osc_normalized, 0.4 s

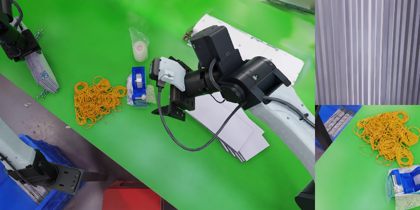R 269 91 249, -13 76 -63, 99 17 -1, 98. L 387 596 80, 16 14 -98, 73 -69 2, 47. Camera 69 47 734, 33 8 -94, 23 -97 0

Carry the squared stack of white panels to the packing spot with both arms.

[0.000, 0.000, 0.000, 0.000, 0.000, 0.000, -1.00, 0.001, 0.003, -0.002, 0.002, 0.001, 0.005, -0.32]
